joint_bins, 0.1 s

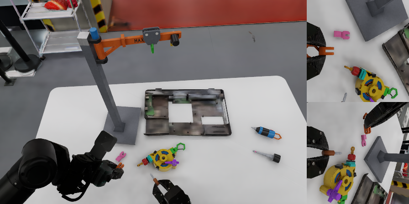R joints -19 -45 71 -128 -48 25 -43, 328 21 52, 67 47 -58, 60 -80 4, 11. L joints -25 51 -30 -121 91 76 37, 381 172 69, 33 -25 -91, -57 -82 2, 17. Camera 144 -2 845, 56 5 -82, 1 -100 -5

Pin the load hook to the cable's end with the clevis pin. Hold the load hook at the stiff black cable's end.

129 137 128 139 131 125 128 0 115 131 112 126 110 124 103 0
